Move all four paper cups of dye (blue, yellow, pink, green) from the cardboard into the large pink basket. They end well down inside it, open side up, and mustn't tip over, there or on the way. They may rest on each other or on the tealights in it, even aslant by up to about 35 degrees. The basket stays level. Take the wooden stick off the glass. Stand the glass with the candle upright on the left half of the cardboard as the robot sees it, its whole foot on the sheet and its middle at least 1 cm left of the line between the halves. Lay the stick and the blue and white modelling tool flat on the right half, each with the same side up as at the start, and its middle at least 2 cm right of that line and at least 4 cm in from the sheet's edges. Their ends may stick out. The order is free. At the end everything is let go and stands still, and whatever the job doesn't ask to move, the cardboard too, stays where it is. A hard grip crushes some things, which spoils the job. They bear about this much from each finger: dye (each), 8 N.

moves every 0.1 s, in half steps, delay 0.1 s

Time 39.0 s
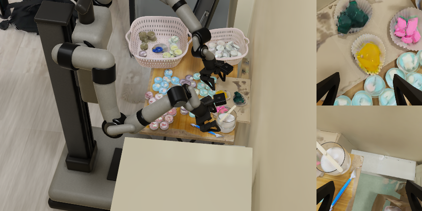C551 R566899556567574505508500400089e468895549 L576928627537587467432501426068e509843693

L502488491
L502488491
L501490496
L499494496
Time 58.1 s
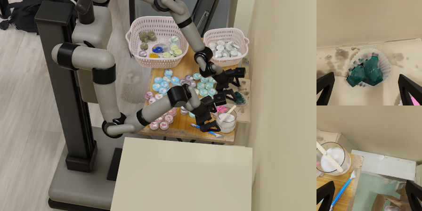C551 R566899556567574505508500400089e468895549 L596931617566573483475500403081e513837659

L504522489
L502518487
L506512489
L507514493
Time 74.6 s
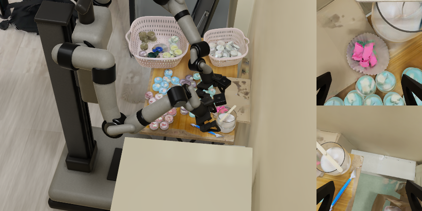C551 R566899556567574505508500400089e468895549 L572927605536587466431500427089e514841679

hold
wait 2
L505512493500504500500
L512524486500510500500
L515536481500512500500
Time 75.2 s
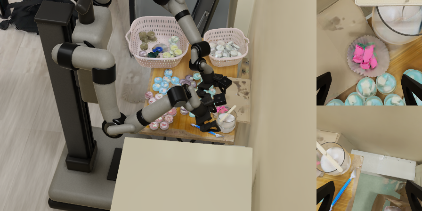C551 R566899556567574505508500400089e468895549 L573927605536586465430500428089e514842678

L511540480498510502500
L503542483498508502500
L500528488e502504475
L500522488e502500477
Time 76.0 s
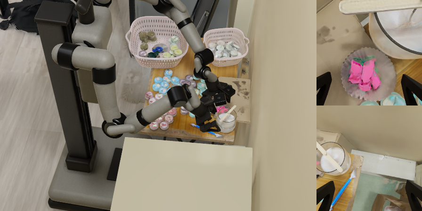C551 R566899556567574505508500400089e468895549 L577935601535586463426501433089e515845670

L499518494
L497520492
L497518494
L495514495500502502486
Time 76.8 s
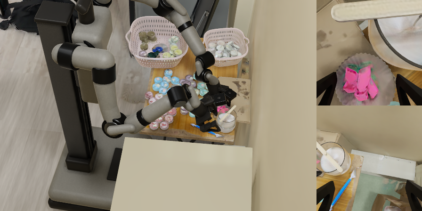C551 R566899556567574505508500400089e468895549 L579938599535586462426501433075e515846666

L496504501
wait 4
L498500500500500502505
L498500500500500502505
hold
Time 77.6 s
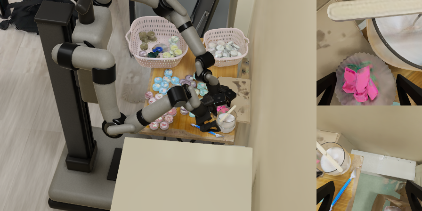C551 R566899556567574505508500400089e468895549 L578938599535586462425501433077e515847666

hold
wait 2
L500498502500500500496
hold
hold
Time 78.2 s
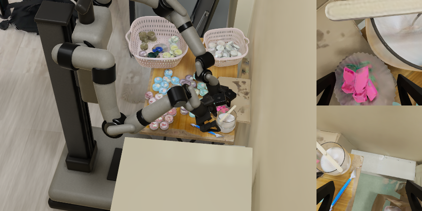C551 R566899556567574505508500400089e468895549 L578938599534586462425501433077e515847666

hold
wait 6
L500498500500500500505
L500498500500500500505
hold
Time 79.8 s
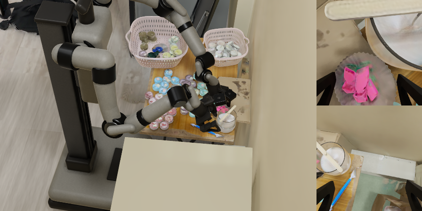C551 R566899556567574505508500400089e468895549 L578938599534586462425500433076e515847666

hold
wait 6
L500500500500500500505
L500500500500500500505
hold
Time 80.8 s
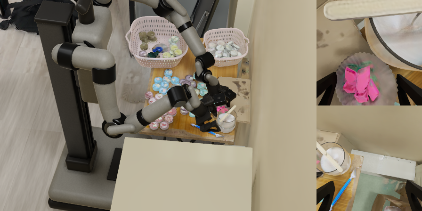C551 R566899556567574505508500400089e468895549 L578938599534586462425500433076e515847666

hold
hold
hold
L502498500500500500495
L502498500500500500495
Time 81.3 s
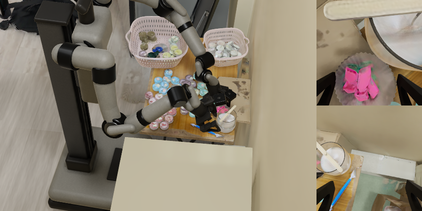C551 R566899556567574505508500400089e468895549 L578938599534586462425500433077e515847666

hold
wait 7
L498492502
L499486504
L493470507
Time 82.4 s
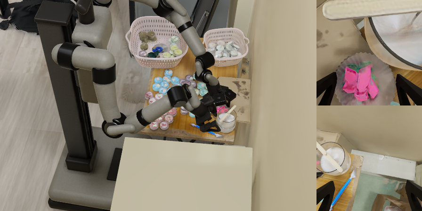C551 R566899556567574505508500400089e468895549 L578938599533586462425500434075e515846667

L492452512
L489430526501504496500
L483422542501506496500
L477412561501506496500
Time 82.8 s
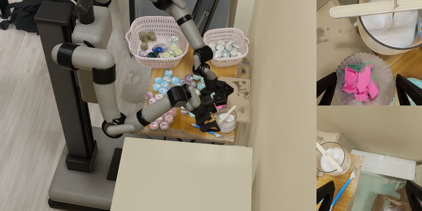C551 R566899556567574505508500400089e468895549 L573930601531586460423498436075e514839673

L472408568501506496500
L465418576501508496500
L460430579502508498500
L459454577
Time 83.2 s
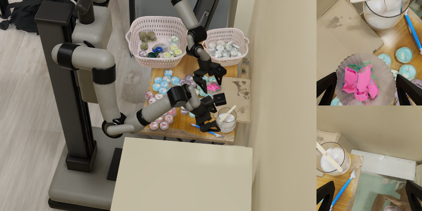C551 R566899556567574505508500400089e468895549 L566915613529586459420499440075e508826687

L464468568499502496500
L464480559
L463484556498502498500
L466484557
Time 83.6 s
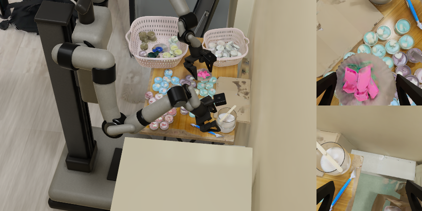C551 R566899556567574505508500400089e468895549 L557911627528587460418499442075e499818698

L464488559
L478490537497502496500
L478490535
L469488542
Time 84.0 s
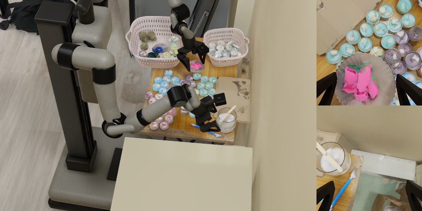C551 R566899556567574505508500400089e468895549 L550911638528587459418499443075e490814705

L458490557
L479490539
L480488532497502496500
L468490538497504496500
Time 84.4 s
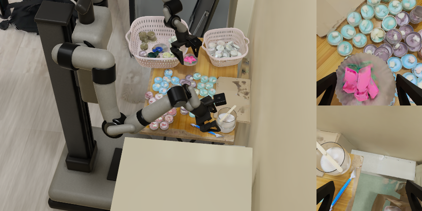C551 R566899556567574505508500400089e468895549 L543911648527587459418499443075e481811710

L460492558
L479490539
L480486532
L466490537497504496500
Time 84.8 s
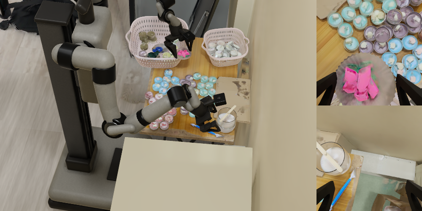C551 R566899556567574505508500400089e468895549 L537911657527587460418499443075e472810714

L459492556
L478490537
L481486530497502494500
L468488536497506496500
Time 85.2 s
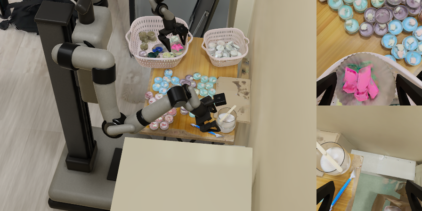C551 R566899556567574505508500400089e468895549 L530911667527587460417500444075e461809717

L460492556
L480490534e441508513
L481488530497500494500
L463496541
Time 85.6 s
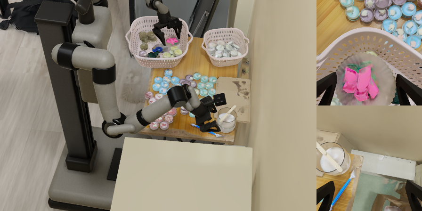C551 R566899556567574505508500400089e468895549 L525909675528587459416502446075e448809719

L447506556496500503500
L478492537
L491486530499500494500
L486490525
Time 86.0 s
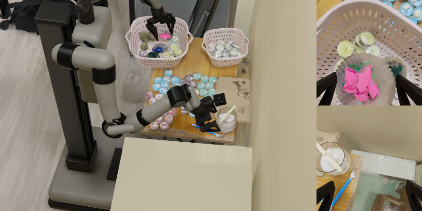C551 R566899556567574505508500400089e468895549 L516910684525587458416499446075e437811720

L484492523
L487494519e480490493
L493492516e489488494
L485502507496502501500
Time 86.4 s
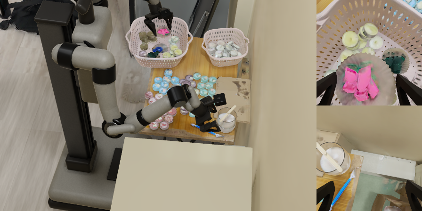C551 R566899556567574505508500400089e468895549 L515908691528587459416502446075e432811719

L478508502
L489500506
L490500510
L489500508
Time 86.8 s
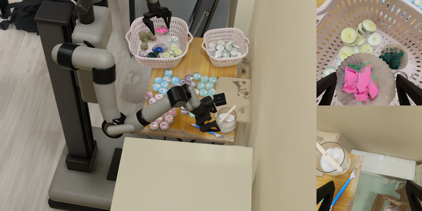C551 R566899556567574505508500400089e468895549 L512909692527587458415500447075e430810718

L493498505
hold
hold
L501498496
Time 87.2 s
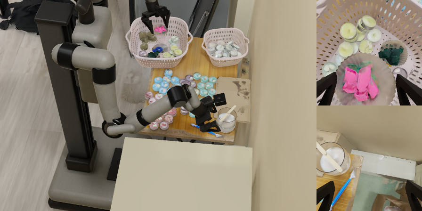C551 R566899556567574505508500400089e468895549 L511909694527587458415500447075e428810718

L501498496
hold
hold
hold
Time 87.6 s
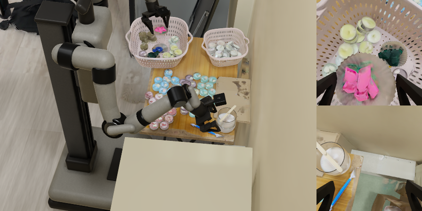C551 R566899556567574505508500400089e468895549 L511909693527586457415500447075e429810718

L500520500
L500542500
L498564500
L501568496
L499566496502502500500
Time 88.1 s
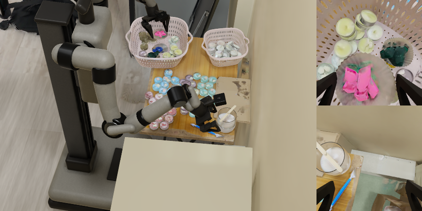C551 R566899556567574505508500400089e468895549 L511918694527586457415501447075e437810719

L499540496
L499530496
L504530499
L498536500
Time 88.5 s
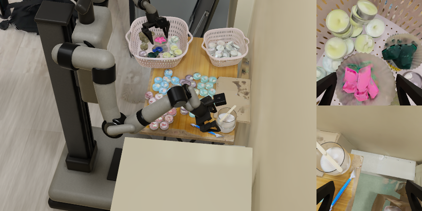C551 R566899556567574505508500400089e468895549 L511926693527586457414502449075e448812721

L499520494
L500516498
L502514502
L502518500
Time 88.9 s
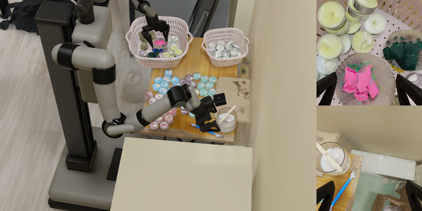C551 R566899556567574505508500400089e468895549 L511931693527586457414501449075e454813721

L502516498
L502510498
L504510499
L504512501
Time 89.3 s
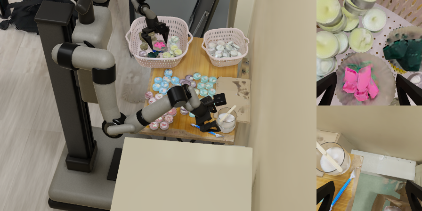C551 R566899556567574505508500400089e468895549 L510934693526586457414501449075e457815721

L504510501
L504504499500498500516
L506500499500498500516
L504500501500498498511
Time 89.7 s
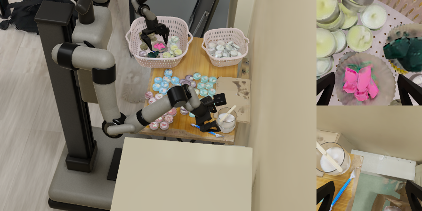C551 R566899556567574505508500400089e468895549 L510936693526587457414500449084e459815721

Le495502507
L504498501
L494500501
L489504504
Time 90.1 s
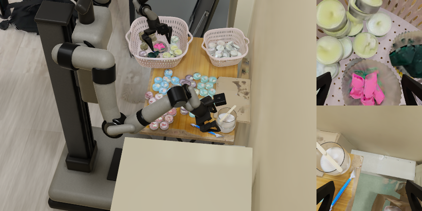C551 R566899556567574505508500400089e468895549 L511935692527586456414501449089e459816722

L509496502
L513494502
hold
L496500499
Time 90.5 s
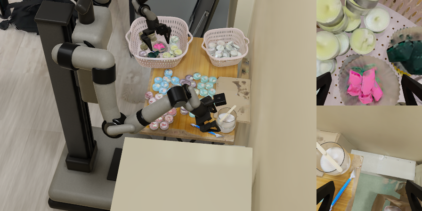C551 R566899556567574505508500400089e468895549 L511936693527586457415501448089e459816722

hold
hold
hold
hold
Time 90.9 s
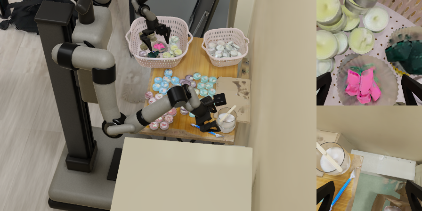C551 R566899556567574505508500400089e468895549 L511936693527586457415501448089e458816722

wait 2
R501502504500496500500 L500492500
R503504508500492500500 L500482500
R505508515498482502495 L500458500
R510510521499476504495 L502438500
R512506520496474503492e497454452 L506424501
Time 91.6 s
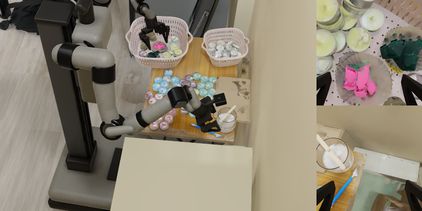C551 R567902558565575510516500401087e466892545 L509932693526587457415500448089e454814722

R512506518496474503495e500448453 L507420503
R509508515496476503500 L508424501
R511506514497474505495 L506424501
R513506516496472503495 L504428501
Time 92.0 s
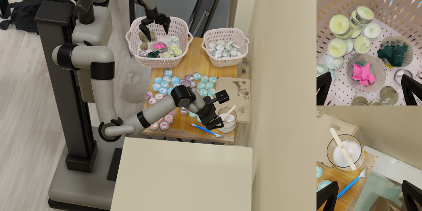C551 R569904564560577522534500406079e466882536 L510918693526587457415500448089e439809719

R512502508496480501500 L506442501
R512504510494478503495 L502458502e471488487
R512510522497468505495 L500464498e478488490
R514506522496466503492 L493482497
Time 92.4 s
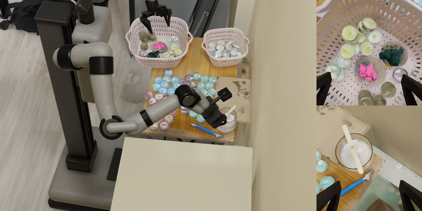C551 R571907569553579531551500414072e468872531 L512906693529586458415503448089e429807717

R516500511494474501495 L487500498
R512500512496480501500 L493502497
R508498509498488500500 L495502495
R505500507498490500500 L495502495
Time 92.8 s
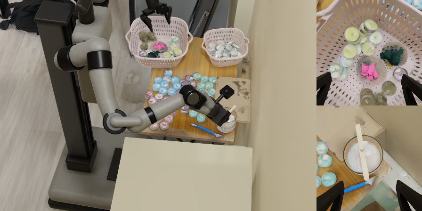C551 R573908571546581538564499424065e471864530 L512905694529586458415503448089e428807716

R506502511498486500500 L495502495
R507504515500484502500 L495500497
R506500511500488502500
R506498509498490500495
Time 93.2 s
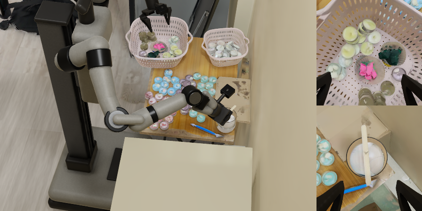C551 R574910573541581541571500429065e473861530 L511905693528586457415502448089e428807716

R506500511498488500495
R503498508500492500500
R502496502
hold
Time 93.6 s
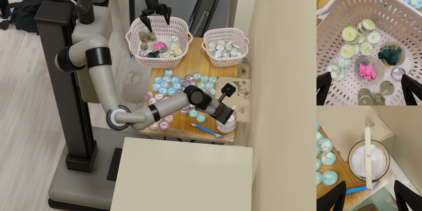C551 R574910575539582543574500433060e474860531 L511905693528586457415502448089e428807716

R500496502
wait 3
R505508507500500500495
R511518514500500500495
R514532522498498500492
R515534524498498500493
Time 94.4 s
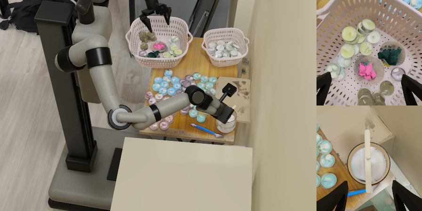C551 R576912576539582543575500434055e475861532 L511905693528586457415501448089e428807716

R514530520500500500495
R511518514
R506518511500500500492
R505520507498500500495
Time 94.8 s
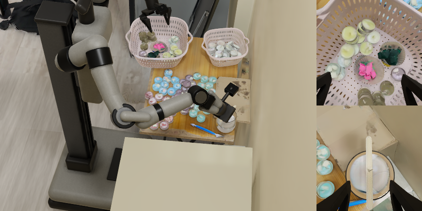C551 R579915580538581544575500434047e478863536 L511905693528586457415501448089e428807716

R505520507498500500492
R505518507500500500492
R505514505500502500492
R503516504498502500492
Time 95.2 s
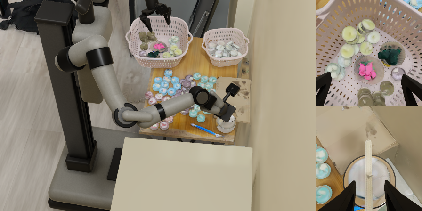C551 R580917581538581544576499435035e480864537 L511905693528586457415501448089e428807716

R503518506498502500493
R500518502498500500495
R498514500500500502492
R498510498500502502495
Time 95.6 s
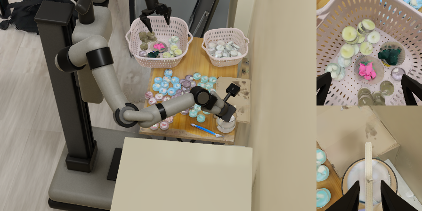C551 R581919582539581543576499435025e480865538 L511905693528586457415501448089e428807716

R500506498500502500492
R498506500500500500492
R498506500500500502492
R500502500500502500494
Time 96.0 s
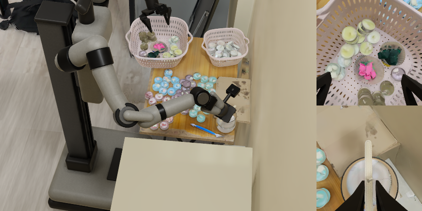C551 R581920582538582543576499434013e480865538 L511905693527586457415501448089e428807716

R500502500498502500495
R500502500500500500495
hold
hold
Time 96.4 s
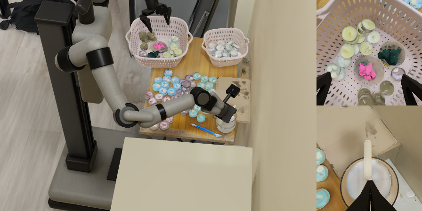C551 R581920582538582543575499434000e480866539 L511905693527586457415501448089e428807716

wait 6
R500498500500500500526
R500498500500500500526
R498500500500500500518
R500498498
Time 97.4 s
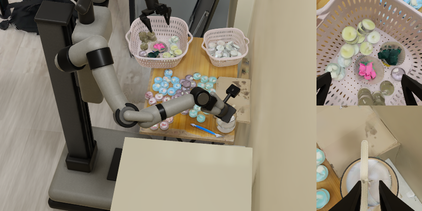C551 R581920582539582543575499434023e480866539 L511905693527586457415501448089e428807716

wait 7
R498496500
R494492503
R491494504
R487498505
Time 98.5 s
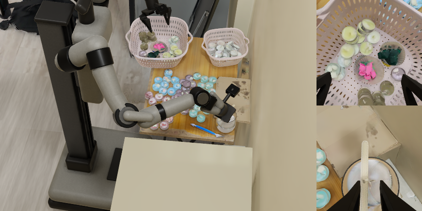C551 R580919583539581544576499435024e480866538 L511905693527586457415501448089e428807716

R490508500
R495514497
R500512498
R500508500
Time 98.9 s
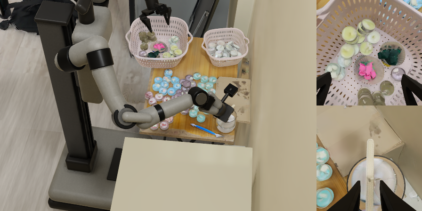C551 R579921583538581544576500435024e479866538 L511905693527586457415501448089e428807716

R500506498498502500495
R500502500498502500495
R500502502498500500492
R500500502498500500492
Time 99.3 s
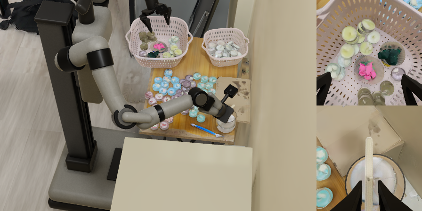C551 R579921583539581544575500434019e479867538 L511905693527586457415501448089e428807716

R500500500498500500492
R500498500500500500494
R500498498500500500495
R502498498500500500495
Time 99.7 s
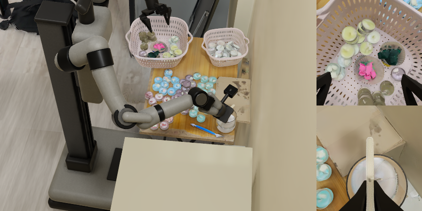C551 R579922583538581544575500434009e479867538 L511905693527586457415501448089e428807716

R502498500500500500495
R500500498500500500495
R500500498500500500506
hold
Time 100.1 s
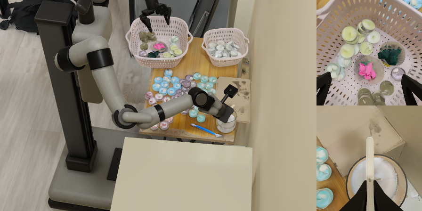C551 R579922583538582544575500434008e479867538 L511905693527586457415501448089e428807716

hold
hold
R500490500
R500480500
R498468502
